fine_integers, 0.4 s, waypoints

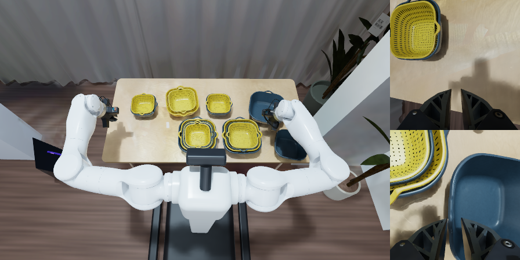R 465 -378 116, 34 10 -93, 93 -19 32, 17. L 446 471 151, 29 -19 -94, -96 -7 -28, 12. Camera -193 31 1240, 46 0 -89, 1 -100 0
46525,-37751,11582,22690,18947,4993,1693,44612,47107,15066,-21878,20968,-5307,1184

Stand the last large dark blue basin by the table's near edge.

47264,-37316,8192,22635,18957,4999,1788,44624,47104,15070,-21882,20987,-5303,1118
